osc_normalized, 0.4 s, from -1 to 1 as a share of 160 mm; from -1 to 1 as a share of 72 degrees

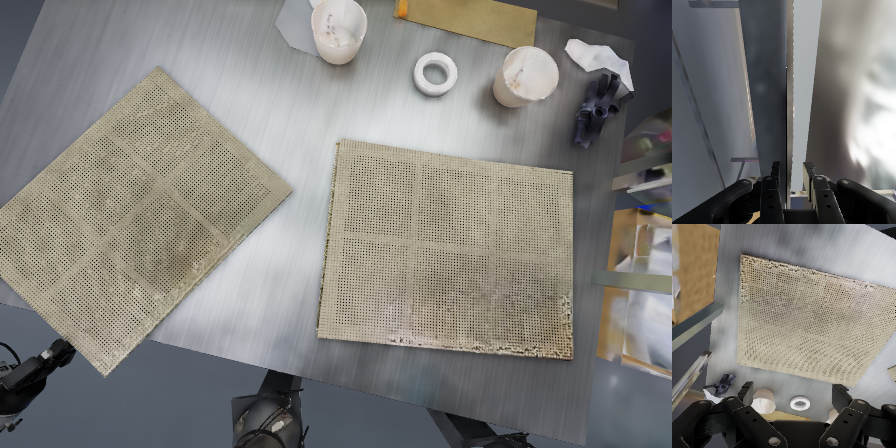R 372 -228 423, 47 13 -87, -29 96 -2, 88. L 109 788 5, 86 -52 0, 0 0 100, 29. Camera 435 231 686, 12 -2 -99, 20 -98 4

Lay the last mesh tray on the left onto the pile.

[0.000, 0.000, 0.000, 0.000, 0.000, 0.000, -1.00, 0.047, -0.029, 0.007, 0.000, 0.000, 0.000, 0.61]
